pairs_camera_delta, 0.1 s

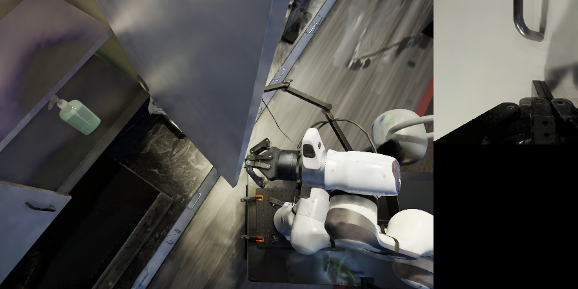R 56 42 672, -86 -6 51, -22 94 -27, 0. Camera 1350, 0 -30 -96

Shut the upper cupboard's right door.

position x=-78 y=+51 z=-13 rotation rx=-1.1 ry=-0.3 rz=-1.0
